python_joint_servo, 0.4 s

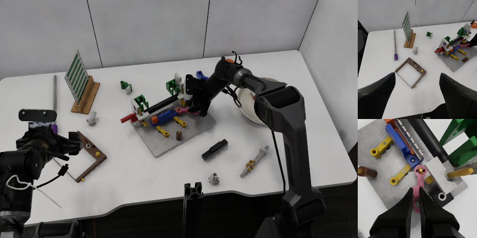R joints 20 126 -92 33 50 -85, 425 -78 60, 7 47 -88, 99 -12 1, 9. L joints -3 37 -48 -4 58 5, 197 283 295, 71 -10 -69, -13 -99 1, 73. Camera -291 43 1039, 57 -6 -82, -10 -99 0
right.servo_j([0.350, 2.202, -1.602, 0.568, 0.877, -1.485])
right.gripper.move(0.009)
left.servo_j([-0.057, 0.647, -0.829, -0.072, 1.008, 0.090])
left.gripper.move(0.073)

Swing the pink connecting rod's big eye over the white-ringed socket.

right.servo_j([0.348, 2.205, -1.602, 0.568, 0.878, -1.485])
right.gripper.move(0.024)
left.gripper.move(0.072)
